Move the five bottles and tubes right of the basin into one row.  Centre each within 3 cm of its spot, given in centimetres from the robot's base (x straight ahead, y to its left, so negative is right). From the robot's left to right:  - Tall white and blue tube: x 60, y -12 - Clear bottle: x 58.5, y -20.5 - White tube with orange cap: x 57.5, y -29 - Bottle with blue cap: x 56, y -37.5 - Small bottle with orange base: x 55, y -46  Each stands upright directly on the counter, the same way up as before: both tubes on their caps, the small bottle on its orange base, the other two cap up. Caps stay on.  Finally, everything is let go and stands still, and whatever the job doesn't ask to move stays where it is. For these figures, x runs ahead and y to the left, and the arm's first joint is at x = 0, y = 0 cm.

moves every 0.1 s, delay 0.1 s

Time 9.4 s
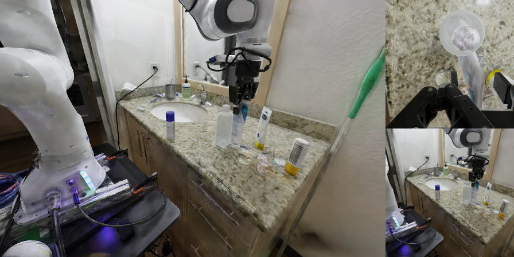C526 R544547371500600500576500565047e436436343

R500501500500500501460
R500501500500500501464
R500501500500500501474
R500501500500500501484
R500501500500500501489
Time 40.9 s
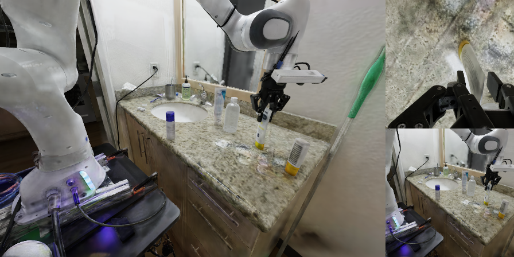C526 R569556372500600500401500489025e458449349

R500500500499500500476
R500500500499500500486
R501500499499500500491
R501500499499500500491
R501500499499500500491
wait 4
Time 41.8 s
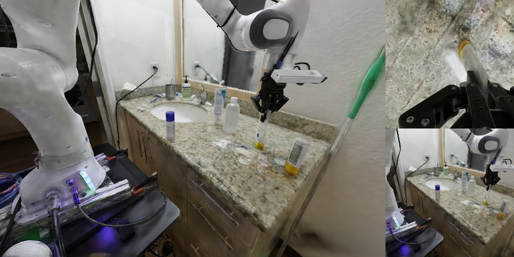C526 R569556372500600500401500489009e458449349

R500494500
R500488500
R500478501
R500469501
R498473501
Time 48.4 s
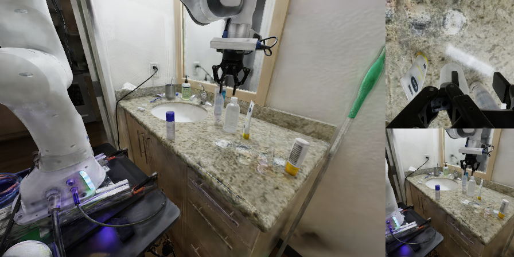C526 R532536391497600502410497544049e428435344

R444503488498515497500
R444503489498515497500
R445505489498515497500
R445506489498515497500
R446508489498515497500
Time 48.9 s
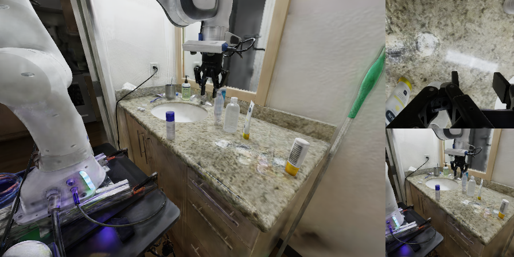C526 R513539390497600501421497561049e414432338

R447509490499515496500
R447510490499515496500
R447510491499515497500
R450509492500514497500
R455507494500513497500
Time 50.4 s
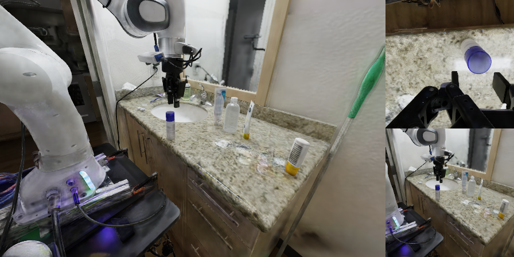C526 R482547385499600499445500583049e388435326

R488500501501503498500
R491499502
R493499502
R494498502
R495498502
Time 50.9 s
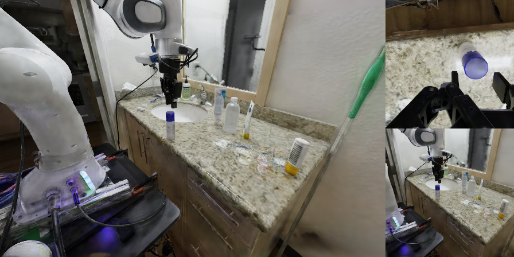C526 R480547385499600499446500584049e386436325

R495498503
R495499502
R497499501
hold
hold
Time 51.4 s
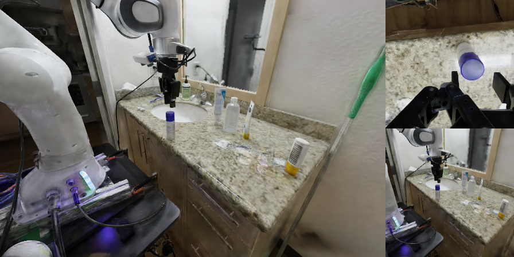C526 R479547386501600500447500585049e385437324

hold
hold
hold
hold
hold
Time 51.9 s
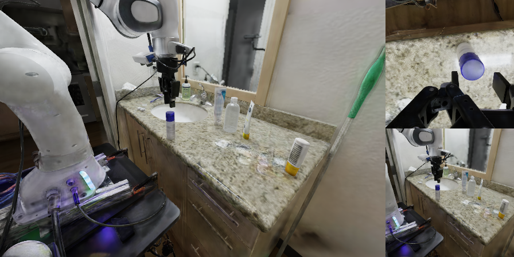C526 R479547385501600500447500585049e385437324

hold
hold
R500513501500499501524
R500526501500499501524
R500536501500499501520
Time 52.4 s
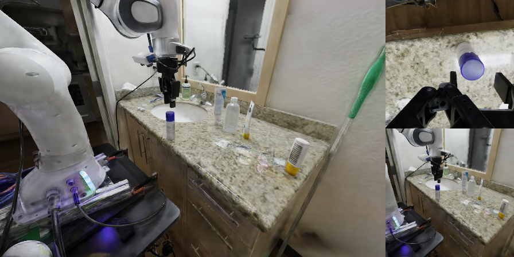C526 R479549386501600501447500585062e386436324

R499539500499499501510
R499535500
R500524501
R500518501
R501515502
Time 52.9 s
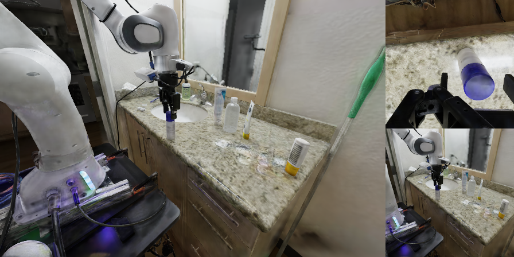C526 R478560385500600500447500585072e392434328

R501514502
R500514501
R500513501
R500512501
R500512501
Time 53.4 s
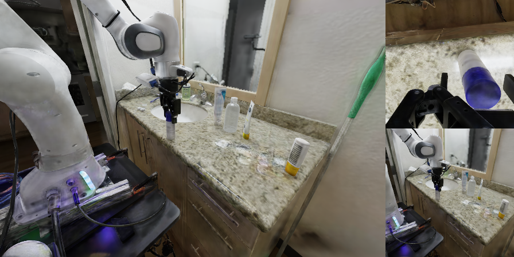C526 R479564385500600500447500585072e396433330

R499511501
R499508501
R499505501
R500503501
R500502501
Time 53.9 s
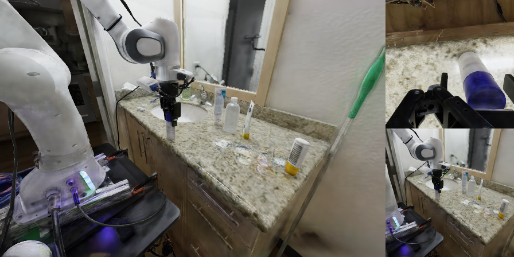C526 R479567385500600500447500585072e398433331

hold
hold
hold
hold
hold
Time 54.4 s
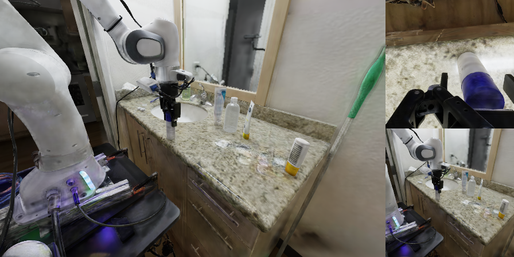C526 R478567386500600500446500584072e398433331

hold
hold
R501499499500501500460
R501499499500501500460
R501499500500500500460
R500499500500500500460
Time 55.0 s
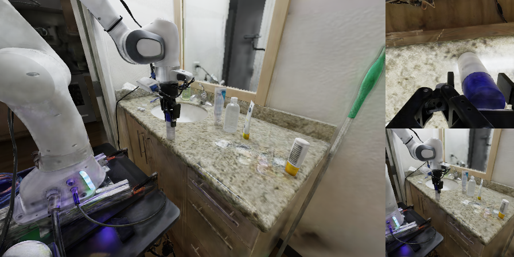C526 R478567385500600500447500585048e398433332

R500499500500500500460
R500499500500500500461
R500499500500500500461
R500499500500500500461
hold
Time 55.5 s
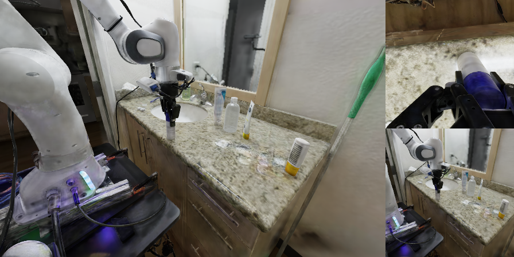C526 R479567386500600500447500584039e398433331

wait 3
R500493500
R500487500
R500477500
R499470499
R498474498
R497481498
R496490497
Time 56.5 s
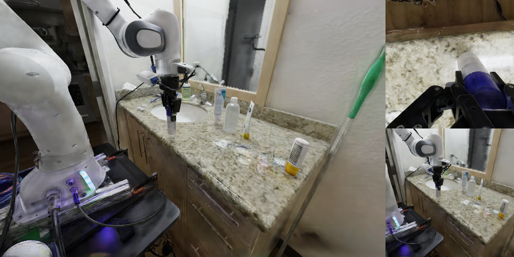C526 R479560386501600501446500584039e394434329

R496495497
R496497497
R496498497
R497497497
R499497498
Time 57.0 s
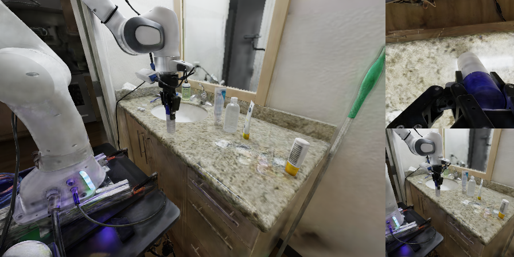C526 R479560386500600500446500584039e393434328

R500498499
hold
hold
hold
hold
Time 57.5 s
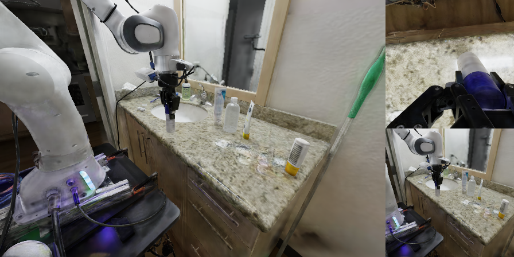C526 R478559385500600500447500585039e392434328

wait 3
R506495497500501500490
R512489493500503500490
R524487486500507500490
R533488479499510500490
R540490475499512500490
R543494475499514500490
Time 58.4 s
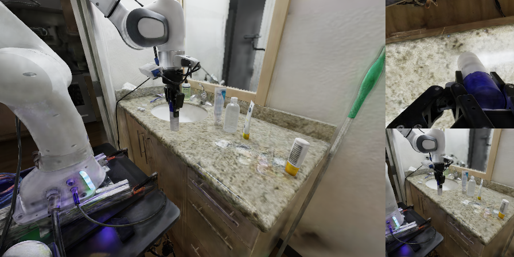C526 R486554381500600502454499589039e393434328

R545496477498514500490
R545498479498515501490
R546498482497515501490
R547498483498515501490
R549498485498516501490
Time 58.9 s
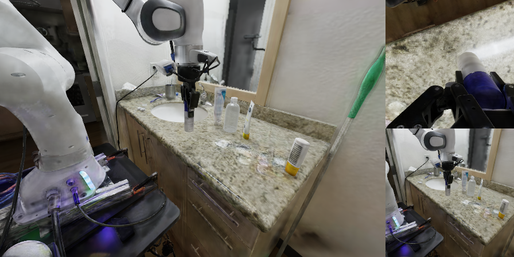C526 R501551373501600502470498595039e401433332

R549499486498516502490
R550499488497516502490
R550499490497516502490
R551499492498516501490
R552499493498516501490
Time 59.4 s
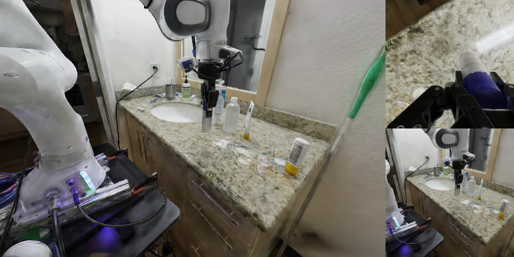C526 R518548369501600502488498599039e413432336

R552499495498516501490
R552499496498516502490
R552500498498516502490
R553500500498516502490
R553501502498516502490
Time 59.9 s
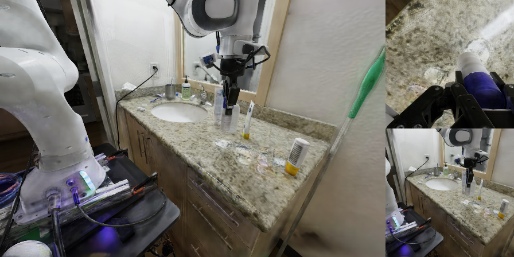C526 R535545367501600502507498600039e426434340

R553501504498516501490
R553501506498516501490
R553501508498516501490
R553503510498516502490
R554504511499515502490
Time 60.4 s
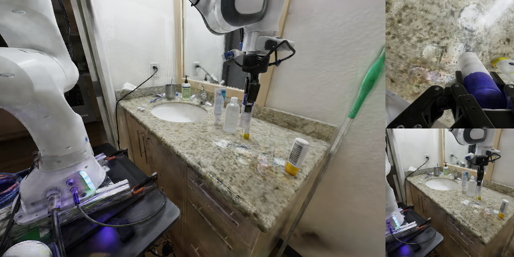C526 R552543368501600501525499597039e440438343

R552514512499515502490
R549523513499514501490
R544534514499513501490
R539542515500512501490
R528534512500508501490
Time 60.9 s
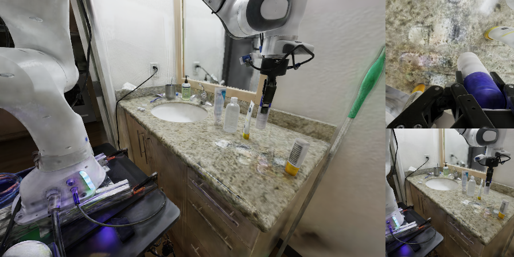C526 R567548371500600500540500592039e453445347

R523534512500507501490
R519532512501506500490
R517531511501505499490
R514525510501504499490
R512524509501503498490
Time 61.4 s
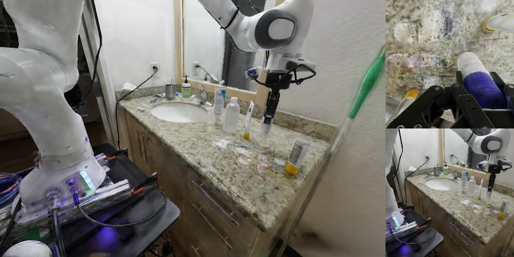C526 R572557372498600499544502590039e461451349

R510522508501503498490
R508522508502503498490
R507521508502503498490
R506520508502503498490
R505519507501502498490
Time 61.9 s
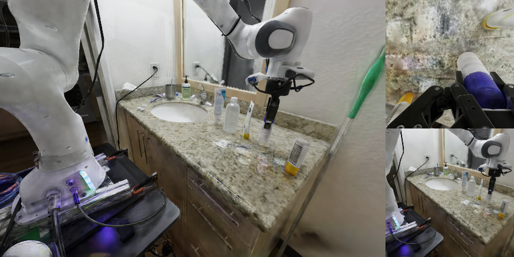C526 R573562373498600499545502589039e464454350

R505519507501502498490
R504519507501502498490
R504516506501502498490
R504514506501502498490
R503511506501502498490
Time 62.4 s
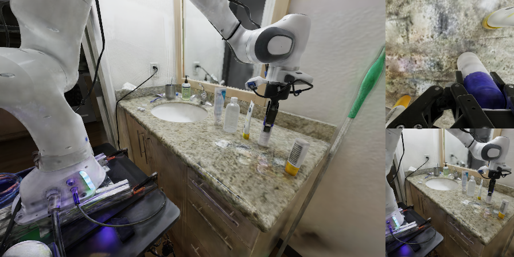C526 R573565373499600499545502590039e465455350

R503510506501502498490
R503510506501502498490
R503510506501502498490
R502509505
R500507503
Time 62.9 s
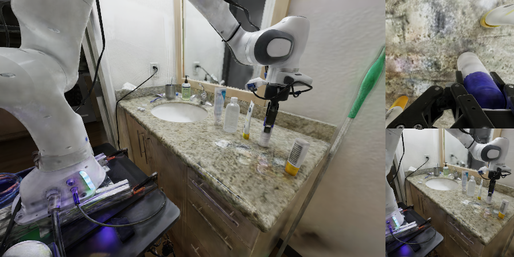C526 R574567374500600499545501589039e465455351

R499503501
R499502500
R498502500
R498501500
R498501500
R498501500
R498501500
R498501500
R498501500500500501534
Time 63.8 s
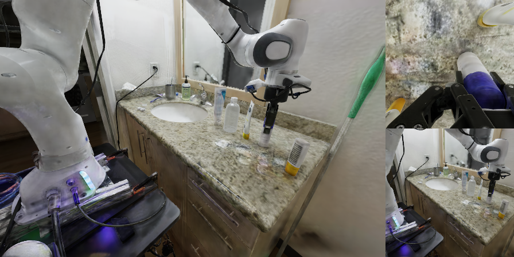C526 R575567374501600500546500589039e466456351

R498501500500500501534
R498501500500500501534
R500499500500500500525
R502488501500500500515
R502478501501500500506
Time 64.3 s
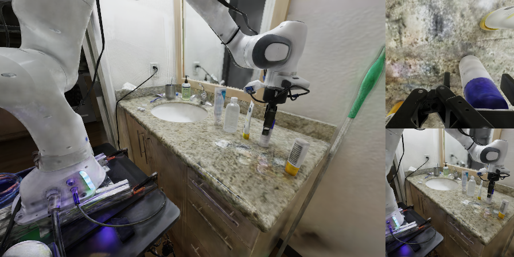C526 R574568374500600500546501589073e465455351

R502461500
R501447500
R504442491500505501500
R508443483500510502500
R512459473499517502500
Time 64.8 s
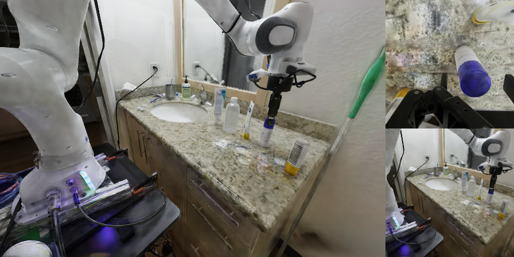C526 R576554373502600501550498587072e463453350

R516474467500522503500
R516486463500525503500
R516492461500526503500
R514495461500526503500
R512495461500526503500
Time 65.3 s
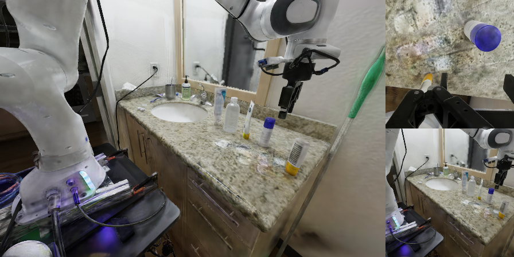C526 R581547360502600500574498568072e463452347

R508496462500526503500
R504496461500526503500
R500497463500525503500
R497498467501522503500
R495499472501519502500
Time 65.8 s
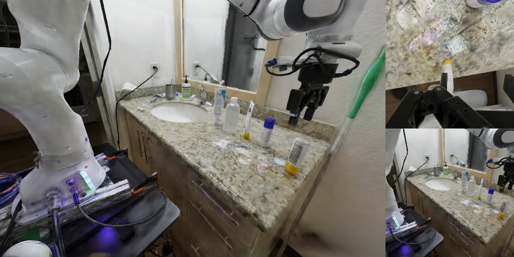C526 R583547345502600500591498541072e464453345

R493500477501516502500
R491500482500513502500
R491499486501510502500
R492498489501508502500
R492497490501507501500
